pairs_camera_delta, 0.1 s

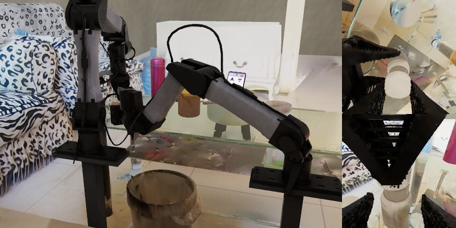R -180 -15 1229, -30 -22 93, 95 -10 28, 63. L -187 -64 1220, 2 93 36, -28 -34 90, 33. Camera 412, 0 -95 -32

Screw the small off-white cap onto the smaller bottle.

R: position x=+0 y=+4 z=+1 rotation rx=-0.5 ry=+0.0 rz=-0.1 grip=-14 | L: position x=+1 y=-3 z=+1 rotation rx=+1.4 ry=+0.8 rz=+0.1 grip=-33
